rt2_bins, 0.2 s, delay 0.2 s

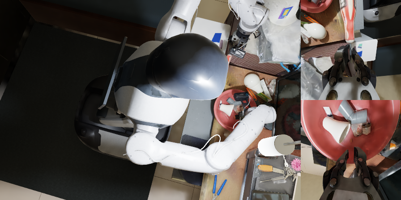R 445 74 86, -7 16 -98, 92 39 -1, 15. L 307 376 209, -4 -25 -97, -99 17 0, 6. Camera 51 -291 1393, -7 24 -97, 97 26 0

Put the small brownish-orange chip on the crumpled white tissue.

0 128 127 121 128 128 128 224 128 128 128 128 128 128 255
